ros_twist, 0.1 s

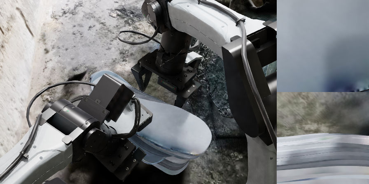R 255 5 91, -29 18 -94, -57 -82 2, 88. L 138 90 77, 19 -21 -96, -68 -73 2, 88. Camera -124 5 800, 48 6 -87, 3 -100 -5

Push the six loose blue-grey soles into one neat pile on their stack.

right_twist: {linear: {x: -0.005, y: 0.012, z: 0.003}, angular: {x: 0.00, y: 0.00, z: 0.00}}
right_gripper: {position: 0.092}
left_twist: {linear: {x: 0.012, y: -0.006, z: 0.014}, angular: {x: -0.02, y: -0.02, z: 0.00}}
left_gripper: {position: 0.092}
